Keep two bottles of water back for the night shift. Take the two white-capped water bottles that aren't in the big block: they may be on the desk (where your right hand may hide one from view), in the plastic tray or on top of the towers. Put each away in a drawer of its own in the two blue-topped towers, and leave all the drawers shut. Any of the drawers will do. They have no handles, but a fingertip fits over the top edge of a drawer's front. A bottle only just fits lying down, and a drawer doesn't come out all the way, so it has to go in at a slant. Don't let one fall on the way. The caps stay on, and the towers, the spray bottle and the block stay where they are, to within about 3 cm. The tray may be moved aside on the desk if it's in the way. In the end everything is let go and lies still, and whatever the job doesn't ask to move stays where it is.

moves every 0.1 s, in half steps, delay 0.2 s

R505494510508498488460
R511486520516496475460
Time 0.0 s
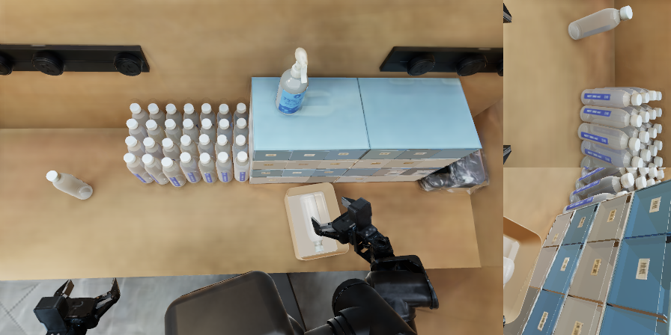C569 R564708294457560568585502552107e592676176 L407706246497558581600501503107e447674129

R510476530524492459460e569454512
R515472540530490446476e591442524
R512474537530484440489
R510472538532486441500
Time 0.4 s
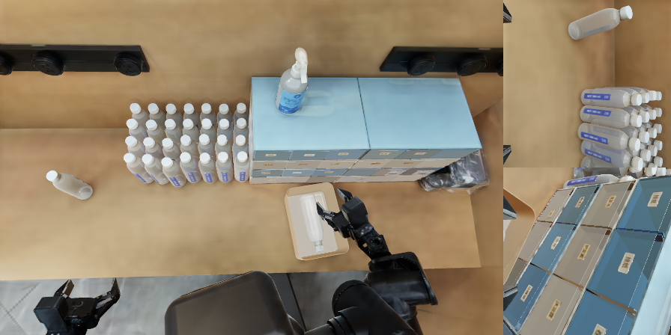C569 R569703301471557577582474551063e600671178 L407706246497558581600501503107e447674129

R510472538531486442500
R510474538529486442500
R513476541530488440500
R511478541530488440500
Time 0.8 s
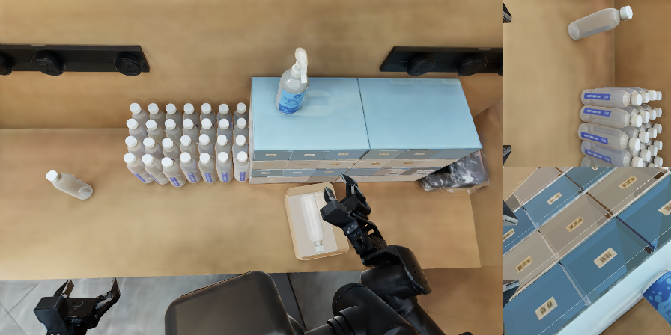C569 R574695310489545589556429543055e616662188 L407706246497558581600501503107e447674129

R512480539529488444500
R510484536525488449500e532476570
R509490528517492461500e519486549
R507496519512496474500
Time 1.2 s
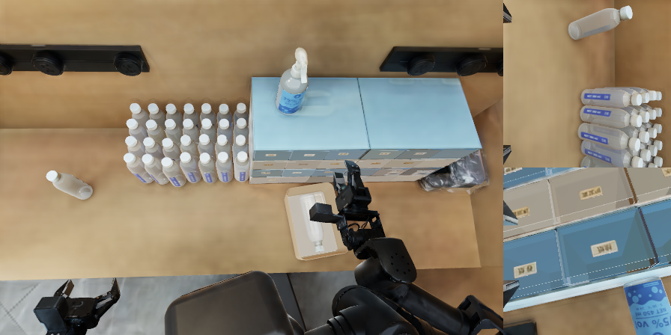C569 R578688320498524597516404524055e627655204 L407706246497558581600501503107e447674129

R503496511508496486500
hold
hold
hold
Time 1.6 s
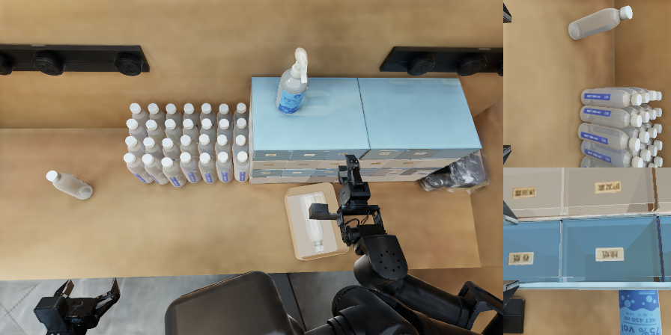C569 R579686323498516599500401516055e629653211 L407706246497558581600501503107e447674129

hold
R502502509
R503502520
R500498521
R497496516
